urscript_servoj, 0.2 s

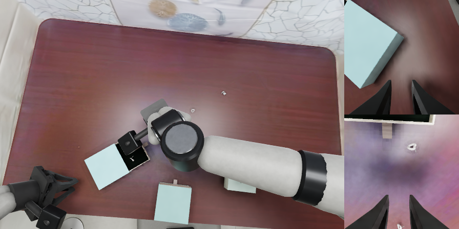R joints -53 7 -83 -82 -19 40 -64, 406 66 58, 0 -1 -100, 88 48 -1, 23. L joints -7 93 -39 -104 -16 -41 -30, 266 313 54, 0 -53 -85, -86 44 -27, 23. Camera 347 67 590, 17 -5 -98, -6 -100 4
servoj([-0.9290, 0.1147, -1.4473, -1.4236, -0.3269, 0.7039, -1.1174]) # right
rq_move(190) # right
servoj([-0.1179, 1.6248, -0.6827, -1.8105, -0.2822, -0.7220, -0.5234]) # left
rq_move(190) # left

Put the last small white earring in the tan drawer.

servoj([-0.9453, 0.2013, -1.4191, -1.4220, -0.3196, 0.6191, -1.1110]) # right
rq_move(188) # right
servoj([-0.1207, 1.6255, -0.6813, -1.8106, -0.2779, -0.7225, -0.5232]) # left
rq_move(187) # left
